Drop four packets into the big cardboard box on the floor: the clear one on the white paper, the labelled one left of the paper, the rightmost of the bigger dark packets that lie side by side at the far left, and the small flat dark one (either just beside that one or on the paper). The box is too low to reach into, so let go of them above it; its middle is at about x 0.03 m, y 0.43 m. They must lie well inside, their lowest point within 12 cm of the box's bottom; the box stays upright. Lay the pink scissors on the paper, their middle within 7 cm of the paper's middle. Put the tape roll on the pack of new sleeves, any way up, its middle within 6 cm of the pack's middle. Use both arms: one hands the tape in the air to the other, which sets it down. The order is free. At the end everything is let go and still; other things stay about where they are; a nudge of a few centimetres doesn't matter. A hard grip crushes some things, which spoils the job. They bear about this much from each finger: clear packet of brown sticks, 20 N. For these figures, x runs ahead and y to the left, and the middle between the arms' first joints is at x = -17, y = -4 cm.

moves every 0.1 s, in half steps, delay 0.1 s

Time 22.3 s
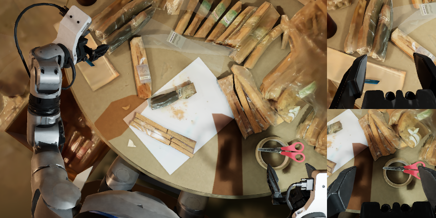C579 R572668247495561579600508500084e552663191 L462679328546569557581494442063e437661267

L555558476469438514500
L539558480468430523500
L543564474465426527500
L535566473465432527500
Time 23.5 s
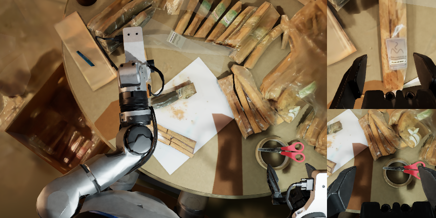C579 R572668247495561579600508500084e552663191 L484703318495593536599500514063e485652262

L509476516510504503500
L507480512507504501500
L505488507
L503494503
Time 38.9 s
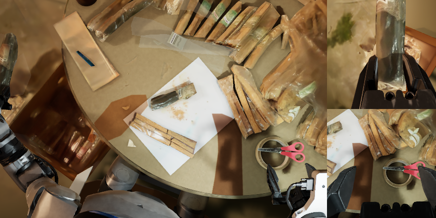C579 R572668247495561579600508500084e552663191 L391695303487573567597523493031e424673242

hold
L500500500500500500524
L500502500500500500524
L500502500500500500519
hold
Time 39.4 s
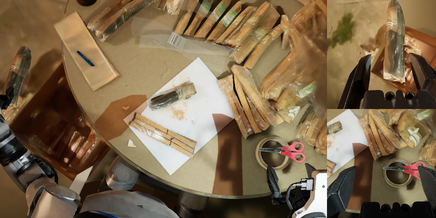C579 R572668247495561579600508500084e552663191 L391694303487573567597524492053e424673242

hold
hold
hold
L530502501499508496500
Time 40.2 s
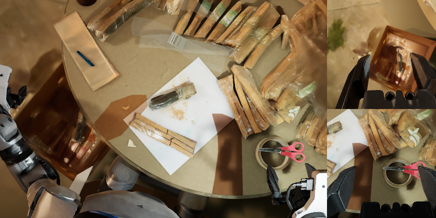C579 R572668247495561579600508500084e552663191 L404694304500575566596519478054e425674242

L669498508486556491500e496492510
L673498508487556488500e494486522
L681500506485558484500
L681506501484558483500
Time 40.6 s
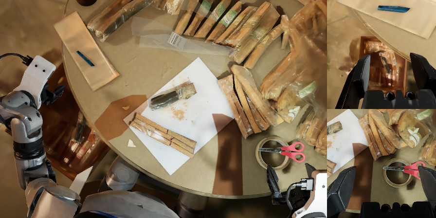C579 R572668247495561579600508500084e552663191 L432692305525579556584511446054e425673245

L675506495484558487500
L672512488485550495500e536486559
L669520482484544502500e550484562
L668528474482538509500
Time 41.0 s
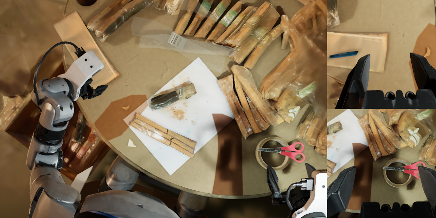C579 R572668247495561579600508500084e552663191 L466692305547581536559502419054e434671256

L666530473484532515500
L655536468486528519500
L645536468491524521500
L608528479494518517500
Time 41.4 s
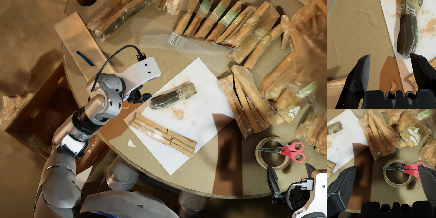C579 R572668247495561579600508500084e552663191 L496697299547586519541497409054e449669264

L577518487497512514500
L537508500501506508500
L519500503
L507492508
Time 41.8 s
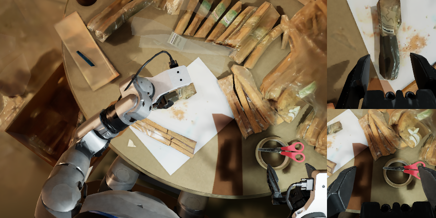C579 R572668247495561579600508500084e552663191 L504700297542590514537497407054e458668266

L510490504
L510490504
L509490505
L508492503
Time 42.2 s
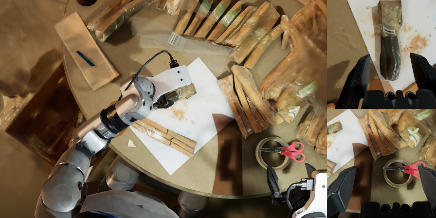C579 R572668247495561579600508500084e552663191 L505700297542590514536498407054e459668266

L505494502
L503496501
hold
hold
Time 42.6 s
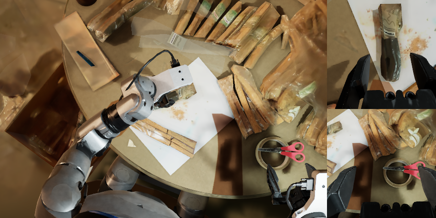C579 R572668247495561579600508500084e552663191 L505700297542589515536499407054e459668265

hold
L503522497
L504544494
L502560495
L497560499
L496550501
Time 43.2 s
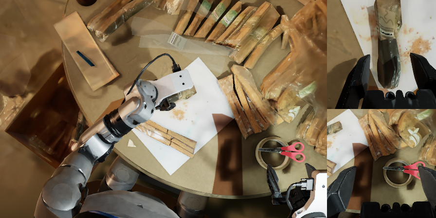C579 R572668247495561579600508500084e552663191 L506707296543589515536499407054e460671262

L498540501
L499524498
L500514496
L500508494497500499460
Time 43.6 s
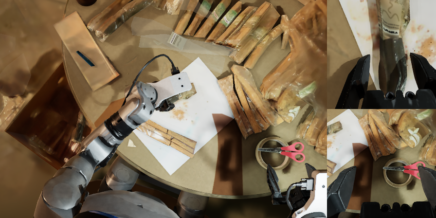C579 R572668247495561579600508500084e552663191 L506712297542589517537500407054e461673260

L501508491496500500460
L501506493496500500461
L501506491496500500474
L500506494497500499474
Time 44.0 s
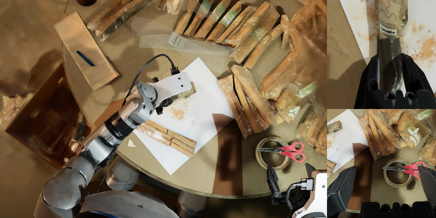C579 R572668247495561579600508500084e552663191 L506712298542589517537500407028e461673260

L500504494497500499474
L500504494
L500504496
L499504496
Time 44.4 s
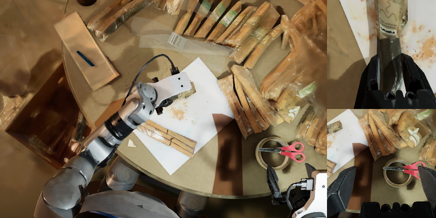C579 R572668247495561579600508500084e552663191 L506712298542589517537500407027e461673259

L499504496
L500502496
L500502496
L499502496
L499502496
L500502496
L500502496
hold
L499478498
L500456500
L480422510502496499490
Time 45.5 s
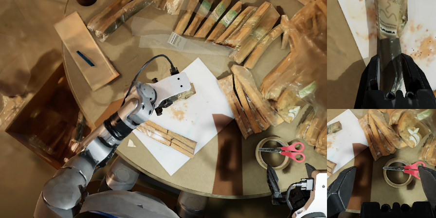C579 R572668247495561579600508500084e552663191 L505712296542590513537497407027e459673260

L464394527512492497490
L417418541516482491490
L386454548516476487490
L365472556517470484490
